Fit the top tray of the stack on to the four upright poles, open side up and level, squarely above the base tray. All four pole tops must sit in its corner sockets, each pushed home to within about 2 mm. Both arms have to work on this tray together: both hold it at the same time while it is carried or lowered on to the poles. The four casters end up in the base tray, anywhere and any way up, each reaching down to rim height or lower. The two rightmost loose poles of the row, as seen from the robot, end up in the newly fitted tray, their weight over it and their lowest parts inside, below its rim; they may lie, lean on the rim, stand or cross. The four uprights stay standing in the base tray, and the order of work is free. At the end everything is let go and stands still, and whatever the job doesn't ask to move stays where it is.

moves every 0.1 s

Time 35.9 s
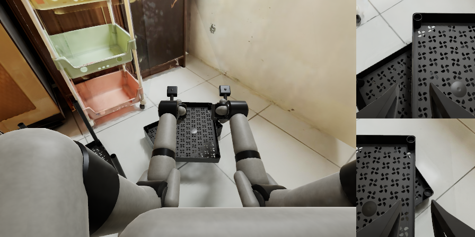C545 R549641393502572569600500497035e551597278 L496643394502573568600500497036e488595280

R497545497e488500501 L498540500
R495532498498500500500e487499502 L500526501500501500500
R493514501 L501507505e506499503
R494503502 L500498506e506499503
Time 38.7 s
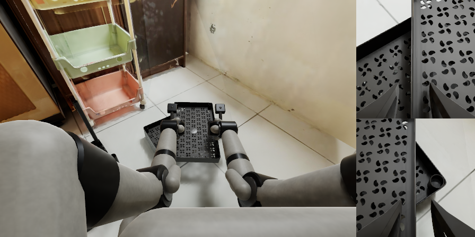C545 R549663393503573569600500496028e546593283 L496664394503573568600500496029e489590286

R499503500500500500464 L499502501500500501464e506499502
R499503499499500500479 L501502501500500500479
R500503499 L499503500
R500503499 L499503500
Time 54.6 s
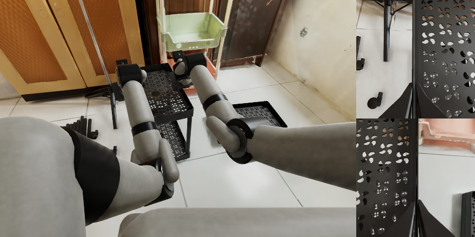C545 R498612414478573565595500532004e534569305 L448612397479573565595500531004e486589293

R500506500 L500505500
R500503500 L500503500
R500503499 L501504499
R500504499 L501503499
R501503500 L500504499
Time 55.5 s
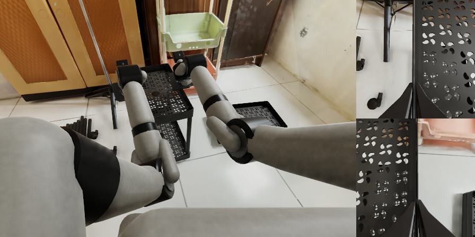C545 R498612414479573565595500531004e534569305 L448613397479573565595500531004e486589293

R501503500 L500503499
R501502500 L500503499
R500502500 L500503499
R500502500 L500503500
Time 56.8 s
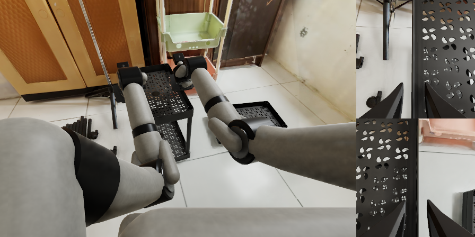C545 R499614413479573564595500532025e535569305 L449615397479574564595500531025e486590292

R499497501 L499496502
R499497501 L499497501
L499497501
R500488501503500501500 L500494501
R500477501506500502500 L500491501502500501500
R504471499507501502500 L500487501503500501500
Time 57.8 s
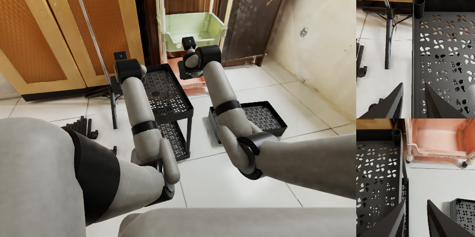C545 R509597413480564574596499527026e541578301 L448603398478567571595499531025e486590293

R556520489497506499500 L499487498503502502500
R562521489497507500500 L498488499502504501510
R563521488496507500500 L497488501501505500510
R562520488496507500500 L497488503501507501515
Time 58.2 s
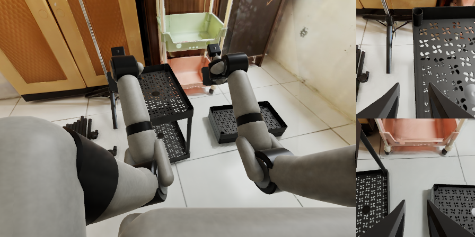C545 R533602410487566574598499517026e551586297 L447598398481565573597500526036e481590292

R561518489497507500500 L497485504502508501510
R561518489497507500500 L496489503500508501516
R561519488497507500500 L496492504499508500512
R561518488497507500500 L496492505500508500515
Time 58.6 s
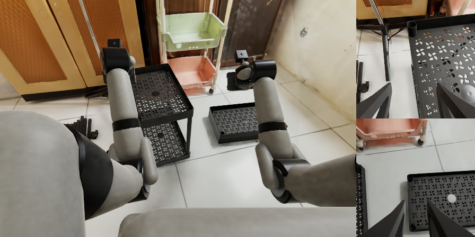C545 R558607407495567574600500507026e560589293 L446592400489564576599500515055e473589293

R560517488497506500500 L496494503500508500510
R555516489497506500500 L496498501499506500511
R550515490497505500500 L496499501498505500507
R534512492498503500500 L498500502499504500507
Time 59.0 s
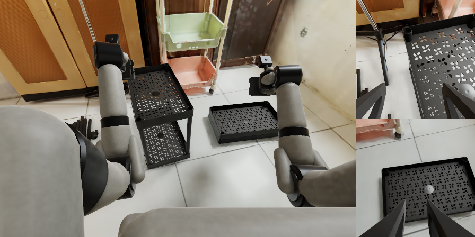C545 R579611403502569572600499499026e568590291 L445590401495564577600500506068e466588294

R525510494498503500500 L497500501499503500505
R511508497 L499503500
R502507499 L499503500e503501501
R499505499 L500504499e505502500
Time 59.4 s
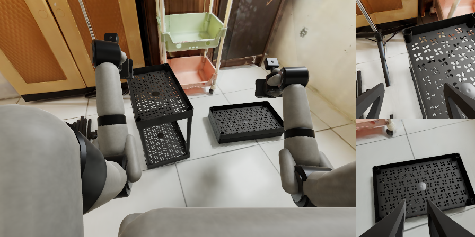C545 R584612402504570571600499496026e570590290 L444589401497564576600501504071e465587294

R499505499 L500504499
R499504500 L501504499
R500504500 L499503499
R500504500 L499503500
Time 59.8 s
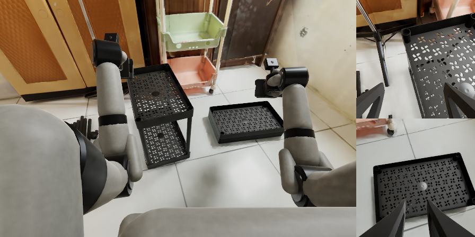C545 R584613402503571571600499497026e570590290 L445589402498564576600500503071e465587294

R500503499 L499503500
R501502499 L499503500
R501502499
R501502500
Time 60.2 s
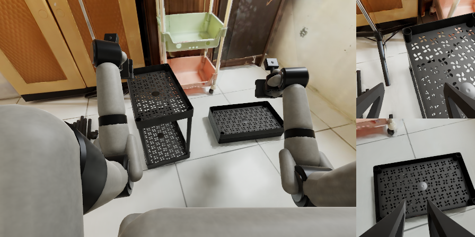C545 R584613402503571571600499497026e570590290 L444590402497565576600500504071e465587294

R500502500
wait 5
B500505495
B502509491
B504514487
B506517485
B507518485
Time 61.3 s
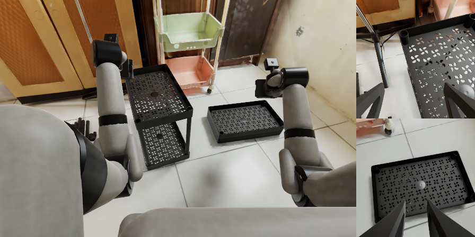C545 R584613402503571571600499497026e570590290 L444590402497565576600500504071e465587294

B508518485
B508518485
B508518485
B508518485
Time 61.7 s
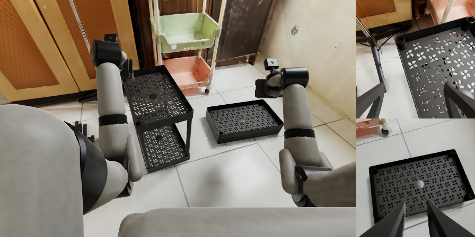C545 R585613404503571571600499497026e572591292 L446590403497565576600500504071e467588296

B507518485
B507518485
B507518485
B508518485
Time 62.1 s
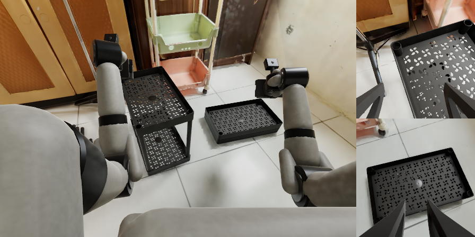C545 R584615404503571571600499496026e569593292 L444592405498565576600500503071e465590297

B508518485
B508518485
B507518485
B507518485
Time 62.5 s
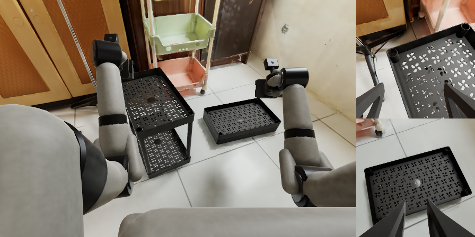C546 R585614399504571571600499496026e570592287 L445591400498565576600500503071e465589292

B507518485
B508518485
B508518485
B508518485
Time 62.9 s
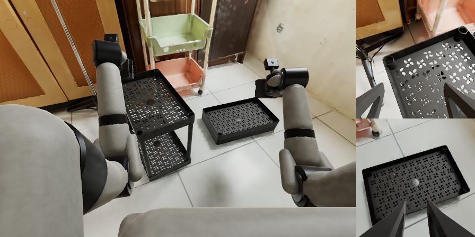C546 R587615401503571571600499496026e572592288 L447592401498565576600500503071e468589294

B507518486
B507518485
B507518485
B507518485
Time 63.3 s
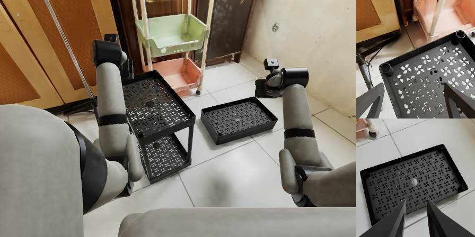C545 R587610402503571571600499496026e573588290 L448587402498565576600500503071e468584295

B508518485
B508518485
B508518485
B507518485
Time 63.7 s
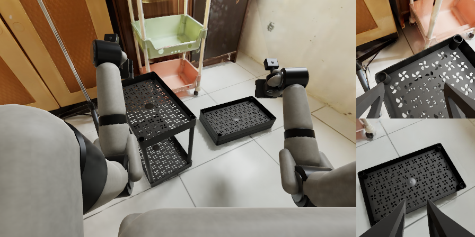C546 R586615404503571571600499496026e571593292 L446592404498565576600500503071e467589297

B507519485
B507518485
B507519485
B507518485
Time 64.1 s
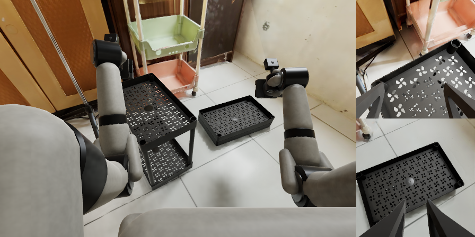C545 R584612404503571571600499496026e569590292 L444589405498565576600500503071e465587297

B507518485
B507518485
B507518485
B508518485
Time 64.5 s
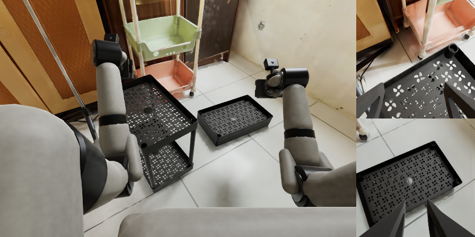C546 R585615400503571571600499496026e570592288 L446592401498565576600500503071e466589293

B508519485
B508519485
B507519485
B507518485
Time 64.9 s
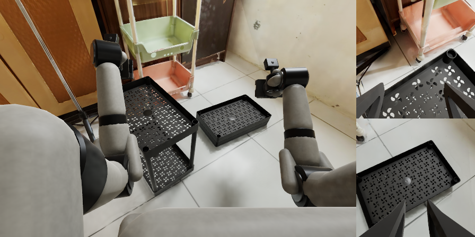C546 R585616399503571571600499497026e571594287 L445593398497565576600500504071e467590291

B507518485
B507518485
B507518485
B507518485
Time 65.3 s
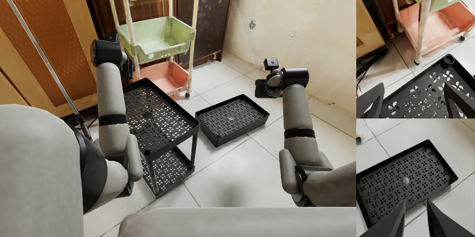C546 R584614401504571571600499495026e567591289 L444591403499565576600500502071e463588295

B505514490
B503509495
B502505498
hold
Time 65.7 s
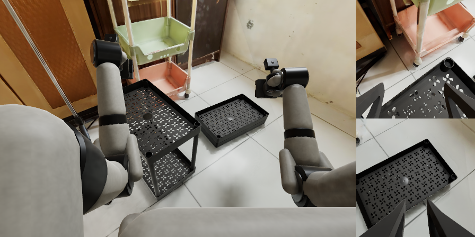C546 R585615400503571571600499497026e571592287 L445592399497565576600500504071e467589291

hold
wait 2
R500509500e501509499 L500508499e500509500
R500510500e501510499 L500509500e500510500
R501509500e501509499 L500508500e500509500
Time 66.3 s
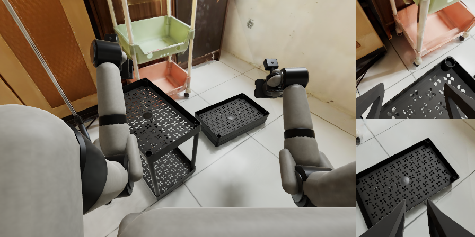C545 R586613400503571571600500496026e572590288 L447590401498565576600500503071e467587294

R502505500e501507499 L500505500e500506500
R501504499e501506499 L500505500e500506500
R500505499e500507499 L500505499e500506500
R501506499e501508499 L499505500e500507500
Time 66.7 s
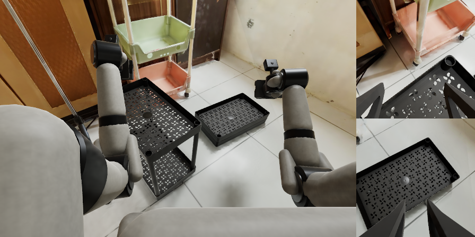C545 R586614400503571571600500496026e572591288 L447590401498565576600499502071e467587293

R501505500e501508500 L499505500e500508500
R501505500e501508500 L500506500e500508500
R501504499e501506499 L500504500e500505500
R501503499e501506499 L500503500e500505500
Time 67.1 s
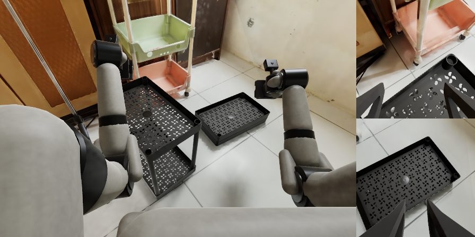C545 R586614400503571571600500496026e572590288 L447590401498565576600500503071e467587293

R501503500e501506500 L500504500e500506500
R500504500e501507500 L500504500e500507500
R501505500e501507499 L500505500e500507500
R501503499e500505499 L499503500e500505500
